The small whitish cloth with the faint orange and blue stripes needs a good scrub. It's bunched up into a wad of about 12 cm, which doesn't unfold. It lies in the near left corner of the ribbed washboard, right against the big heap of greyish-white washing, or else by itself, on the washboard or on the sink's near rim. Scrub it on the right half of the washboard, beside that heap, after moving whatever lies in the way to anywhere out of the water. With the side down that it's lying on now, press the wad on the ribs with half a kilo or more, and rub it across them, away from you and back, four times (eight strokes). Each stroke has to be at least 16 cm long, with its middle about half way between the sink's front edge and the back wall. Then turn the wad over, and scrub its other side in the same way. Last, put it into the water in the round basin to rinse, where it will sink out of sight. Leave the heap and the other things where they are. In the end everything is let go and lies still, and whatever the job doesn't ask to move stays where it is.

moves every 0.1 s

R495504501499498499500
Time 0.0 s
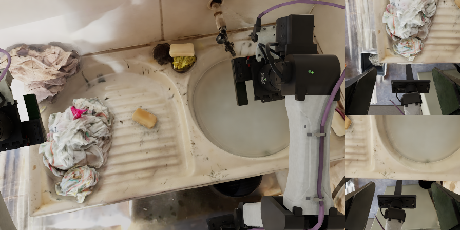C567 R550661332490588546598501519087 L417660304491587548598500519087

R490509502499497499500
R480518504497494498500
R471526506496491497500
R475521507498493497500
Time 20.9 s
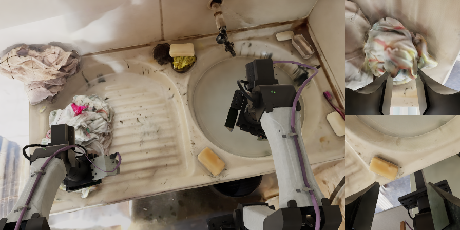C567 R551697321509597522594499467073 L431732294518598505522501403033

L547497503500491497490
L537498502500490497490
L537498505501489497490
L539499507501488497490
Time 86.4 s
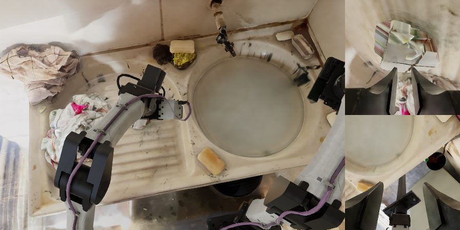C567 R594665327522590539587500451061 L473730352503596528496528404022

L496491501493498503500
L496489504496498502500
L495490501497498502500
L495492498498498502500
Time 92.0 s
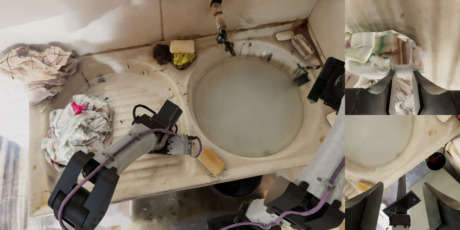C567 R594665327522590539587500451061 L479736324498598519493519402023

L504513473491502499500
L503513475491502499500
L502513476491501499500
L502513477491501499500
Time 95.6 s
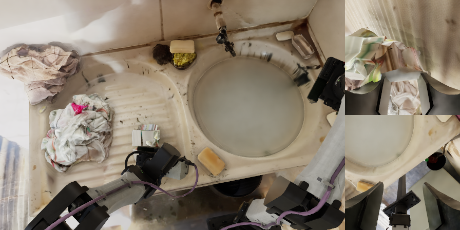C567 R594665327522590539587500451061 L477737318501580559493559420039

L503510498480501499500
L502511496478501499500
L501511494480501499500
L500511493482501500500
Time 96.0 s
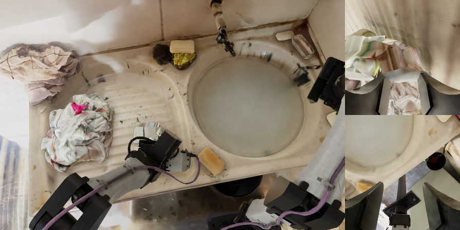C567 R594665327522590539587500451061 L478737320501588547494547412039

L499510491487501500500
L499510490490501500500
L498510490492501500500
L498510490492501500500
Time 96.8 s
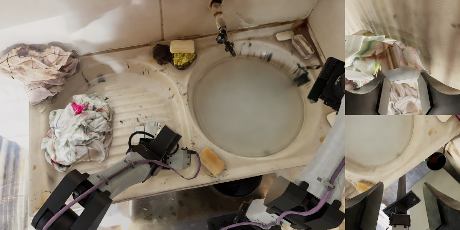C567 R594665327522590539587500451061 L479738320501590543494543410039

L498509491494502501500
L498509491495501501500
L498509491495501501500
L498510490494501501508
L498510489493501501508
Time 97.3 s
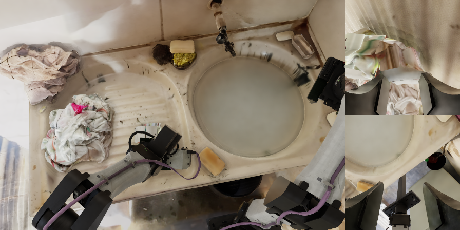C567 R594665327522590539587500451061 L479738320501591542494542409043

L497510488491501501510
L498509488490501501507
L499510488489501500509
L499511488488501500509
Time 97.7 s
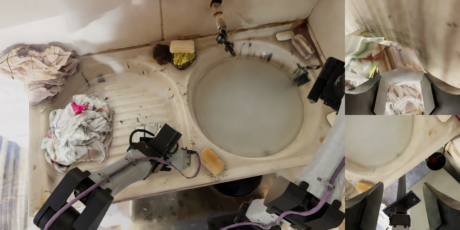C567 R594665327522590539587500451061 L478738319500593538494538408046

L499511487489501500508
L498512487489501500508
L498512486490501500508
L498512486491502500508
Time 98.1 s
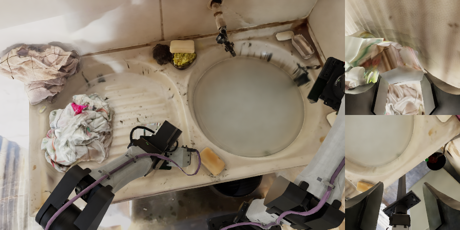C567 R594665327522590539587500451061 L479738320501594535494535407046

L498512486491502501491
L498512485492502501491
L497511486492502501482
L497511486492501501482
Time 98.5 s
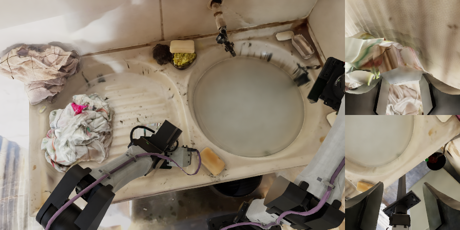C567 R594665327522590539587500451061 L479739320501594535494535406043

L497511485492502501482
L497511485492502501491
L497511485492502501491
L496511485492501501491
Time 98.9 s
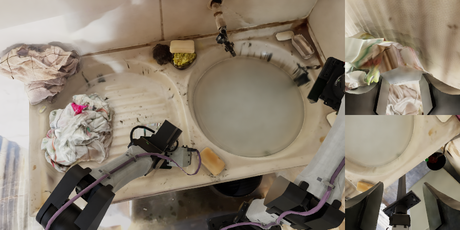C567 R594665327522590539587500451061 L479739320501594535494535406043

L497511486492502501490
L497511485492502501490
L497511485492501501490
L497511486492502501490
L497511486492502501490
L497511485492502501490
L497511485492502501490
L497511485492502501490
L498512475487498501490
L500513465481495501490
L501514456476492501490
L501516449472491501490
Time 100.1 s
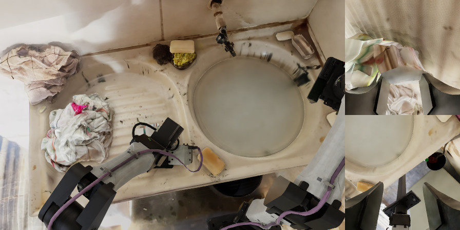C567 R594665327522590539587500451061 L480738318500596529500529404042

L497519466477494501490
L493522484482497502490
L490525498485499501490
L487526507486500501490
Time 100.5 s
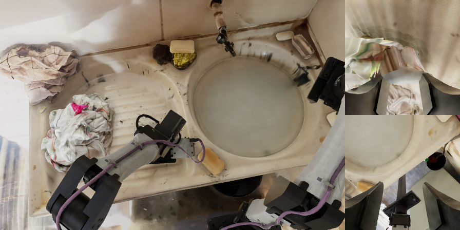C567 R594665327522590539587500451061 L481739321499597524506524403042

L485528514487502501490
L483529519488503502490
L482531522488504502490
L482532523489504502490
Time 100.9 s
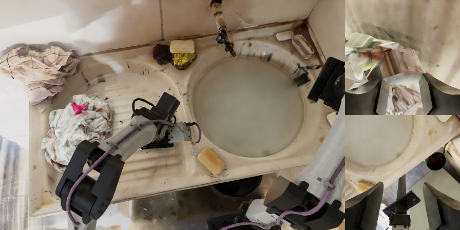C567 R594665327522590539587500451061 L478740333500598522508522403042

L482533524489504502490
L483534524489505502490
L484536525489505502490
L485537523489505502490
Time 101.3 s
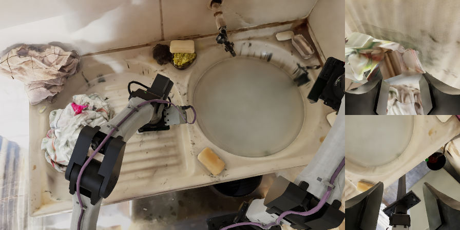C567 R594665327522590539587500451061 L475742348499598521508521403042

L485538523489505501490
L484539522489505501490
L485541522489505501490
L491535493487504502490
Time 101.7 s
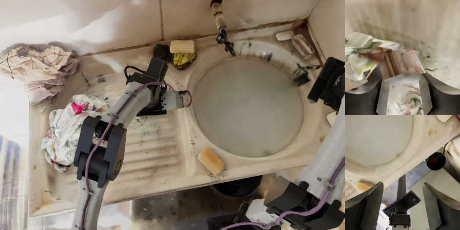C567 R594665327522590539587500451061 L473743362500598522508522403042

L497529464486504502490
L502524442484505502490
L503520431484504503490
L507519425484504503490
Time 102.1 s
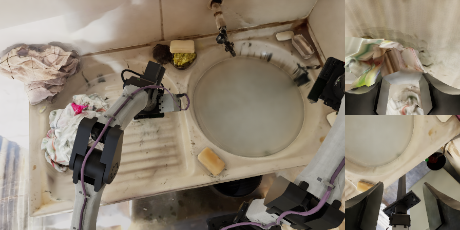C567 R594665327522590539587500451061 L471743357500597522507522403042

L511520420484503503490
L511519419484502502490
L511517419484501502490
L509517420484501502490
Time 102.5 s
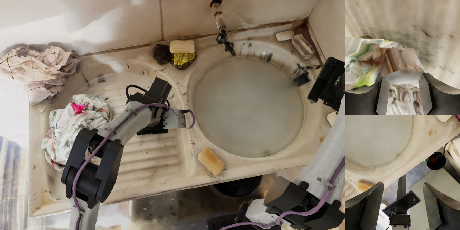C567 R594665327522590539587500451061 L475741342500597522504522403042

L508517418484500502490
L507516418484500502490
L507515419485500502490
L506514420485500502490
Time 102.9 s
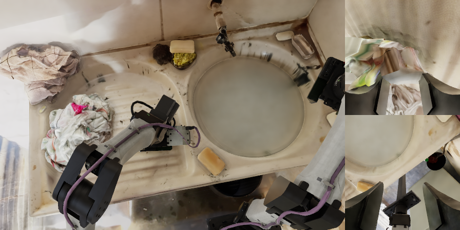C567 R594665327522590539587500451061 L478739328500597522504522403042

L505514419485500502490
L505513420485500502490
L499517449487499502490
L493521478489499502490
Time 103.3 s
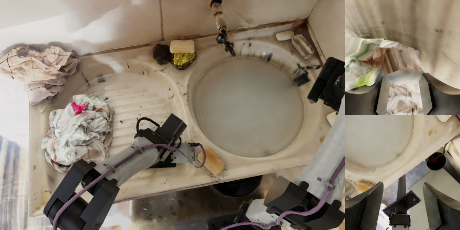C567 R594665327522590539587500451061 L481738317500597522503522403042

L487525500489499502490
L486527513489500501490
L483528521489501501490
L481530524490502502490
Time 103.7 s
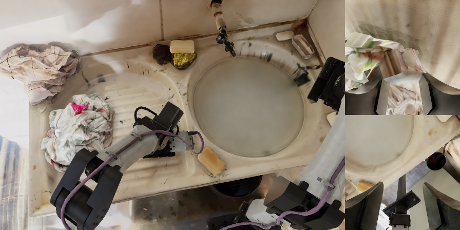C567 R594665327522590539587500451061 L479739326500598521508521403042

L482531525490503502490
L483532525490504502490
L484533526490505502490
L484534526490505502490
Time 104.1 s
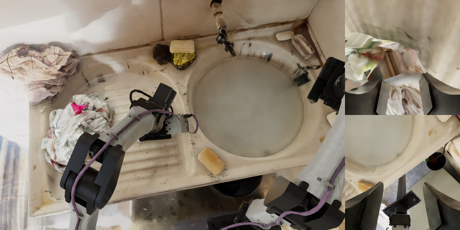C567 R594665327522590539587500451061 L477741338499598521509521403042

L485536525490505502490
L486536522490505501490
L488535510490505501490
L489535504489505501490
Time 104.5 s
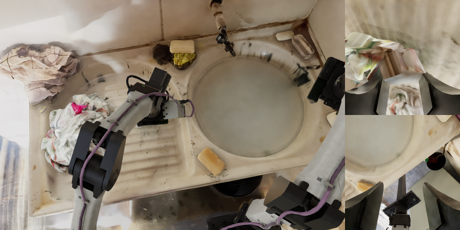C567 R594665327522590539587500451061 L474742352499598521508521403042

L490536501489505501490
L490536502489504501490
L490536499489504501490
L491536496489504501490
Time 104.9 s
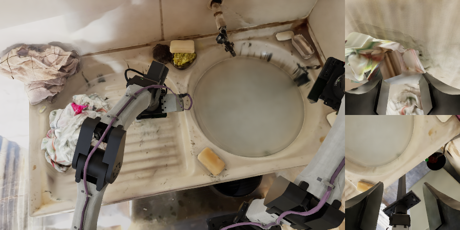C567 R594665327522590539587500451061 L473743358500598521507521403042

L492536493489504502490
L492536492489503502490
L492536491489503502490
L492537491489503501490
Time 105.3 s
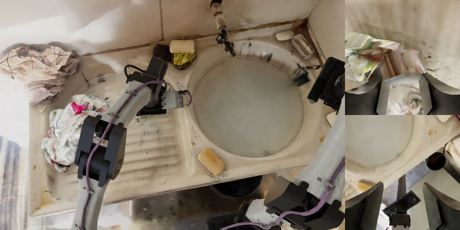C567 R594665327522590539587500451061 L473743361500598521507521402042

L491537491489503501490
L492537488490503501490
L492536485489503502490
L493536483489503502490
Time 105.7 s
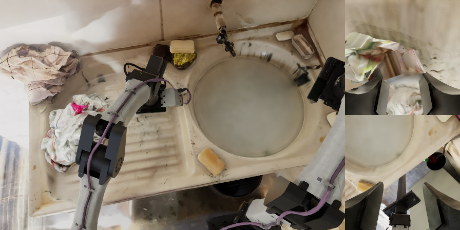C567 R594665327522590539587500451061 L472744363500598521507521402042

L493536484489503502490
L493536483490503502490
L493536483490503502490
L493536483489503502490
L493536483490503502490
L496531469488503502490
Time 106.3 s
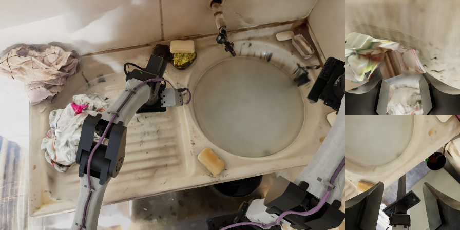C567 R594665327522590539587500451061 L472744363500598521507521402042

L499527454486503502490
L502522442484503502490
L503519432484502503490
L507519424483502503490
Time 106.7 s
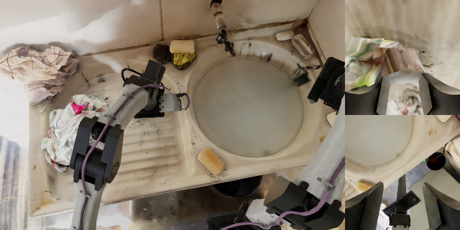C567 R594665327522590539587500451061 L472743357500598521506521403042

L510519420484502503490
L511517419484502502490
L510517419484501502490
L509517419484500502490
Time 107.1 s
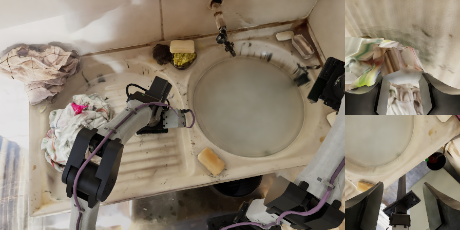C567 R594665327522590539587500451061 L475741342500598521505521402042

L508517419484500502490
L507516419485500502490
L507514420485500502490
L506513420485500502490
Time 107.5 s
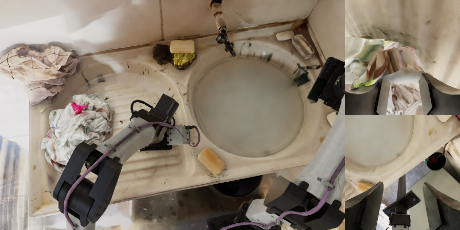C567 R594665327522590539587500451061 L478739328500598521504521402042

L506513420485500502490
L504514419485500503490
L499517449487499502490
L493521479489499502490
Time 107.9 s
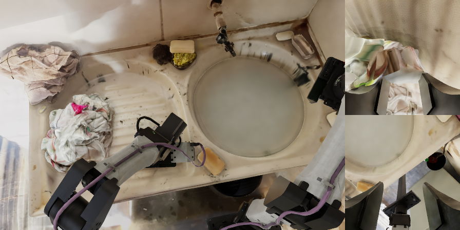C567 R594665327522590539587500451061 L481738317499598521503521402042

L488525501490499501490
L487526514490500501490
L483528522489501501490
L482529526490502502490
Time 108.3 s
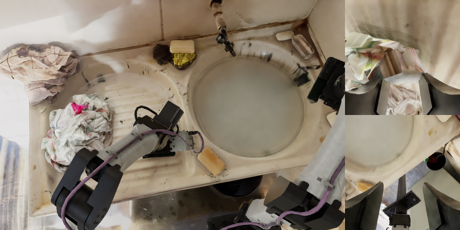C567 R594665327522590539587500451061 L480739326500598520508520402042

L482530526490503502490
L483531525490505502490
L484532526490505502490
L484534526491505502490
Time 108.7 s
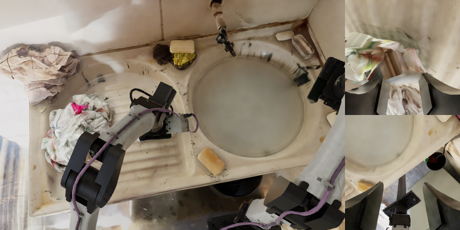C567 R594665327522590539587500451061 L476741340499598520509519402042

L485535526490505502490
L485536525490505501490
L485537526490505501490
L484539525490505501490
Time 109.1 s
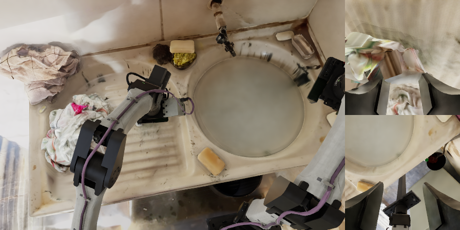C567 R594665327522590539587500451061 L474742355500598520508520402042

L485540524489505501490
L491534495487505502490
L497529465486505502490
L502524441484505502490
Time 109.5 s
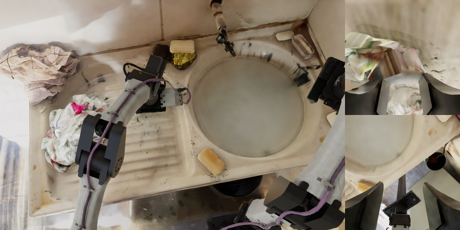C567 R594665327522590539587500451061 L472744363501598521507521403042

L503519431484503503490
L508519425484503503490
L511520421484503503490
L511518419484502502490
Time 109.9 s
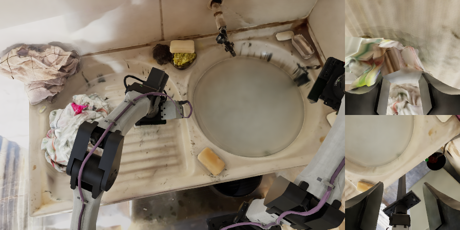C567 R594665327522590539587500451061 L473742352500598521505521402041

L510516420485501502490
L509517420484500502490
L508517419484500502490
L508516419484500502490
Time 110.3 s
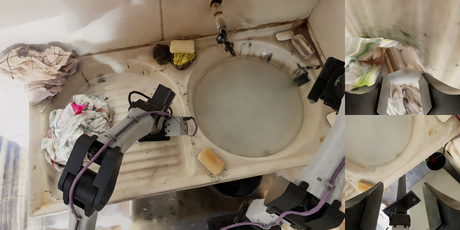C567 R594665327522590539587500451061 L477740336500598521505521402041

L507515419485500502490
L507513419485500502490
L506513419485500502490
L505512420486500502490
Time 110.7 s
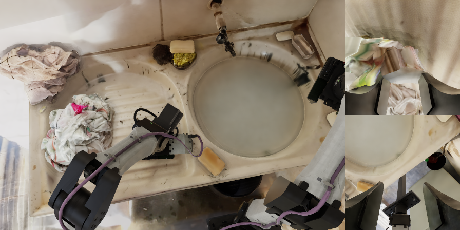C567 R594665327522590539587500451061 L480738321500598521504521402041

L499517449487499502490
L493521479489499502490
L488525502490499501490
L486526514490500501490
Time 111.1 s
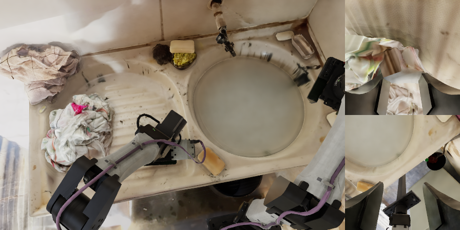C567 R594665327522590539587500451061 L481738318500598521505521402041

L483528522490501501490
L482529526490502502490
L482531527491503502490
L483532527491504502490
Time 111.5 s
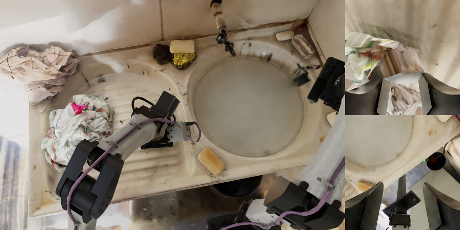C567 R594665327522590539587500451061 L478740331500598520509519402041

L484533526491505502490
L484534527490505502490
L485535527490505502490
L485536526490505501490
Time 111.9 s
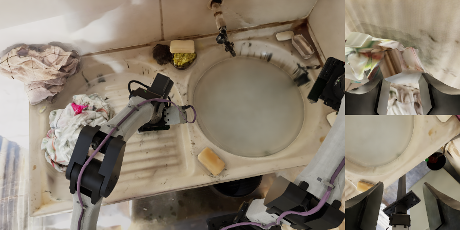C567 R594665327522590539587500451061 L475742348499598520508520402041

L485537525490505501490
L485539524489505501490
L485540524489505501490
L491535495488505502490
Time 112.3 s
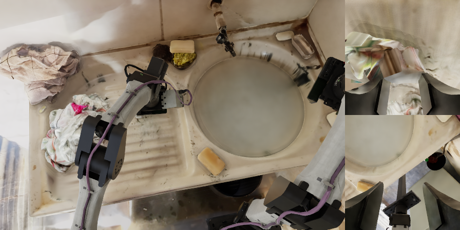C567 R594665327522590539587500451061 L473743362500598521508521403041

L496529464486505502490
L502524442484505503490
L503519432484503503490
L508519425484503503490
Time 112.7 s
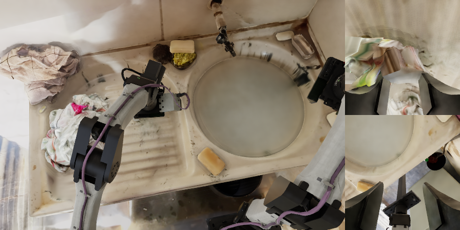C567 R594665327522590539587500451061 L471743358500598521507521402041

L510519420484503503490
L511517420484502502490
L510517420485501502490
L508518420484500502490
